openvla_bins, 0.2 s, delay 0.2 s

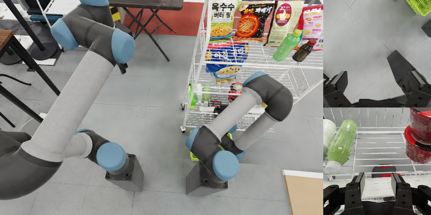R 440 2 1298, 12 -39 91, 99 10 -9, 39. L -190 -176 752, 2 50 87, 69 62 -38, 85. Camera 701, 0 -51 -86

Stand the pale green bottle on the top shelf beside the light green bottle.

113 127 129 137 126 130 117 128 128 128 128 128 128 255
